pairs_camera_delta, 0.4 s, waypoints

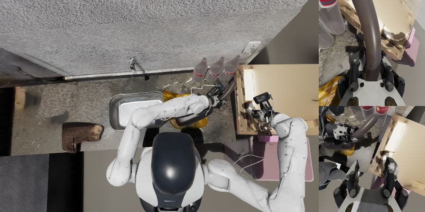R 517 8 1043, -22 -38 90, 92 -38 6, 74. L 402 -47 1208, 83 -15 54, 47 69 -54, 34. Camera 1357, -6 -19 -98

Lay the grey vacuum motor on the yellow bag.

R: position x=-1 y=+0 z=+0 rotation rx=+0.2 ry=-0.1 rz=+0.0 grip=+1 | L: position x=+1 y=+3 z=+9 rotation rx=-0.3 ry=-0.9 rz=+0.2 grip=-34
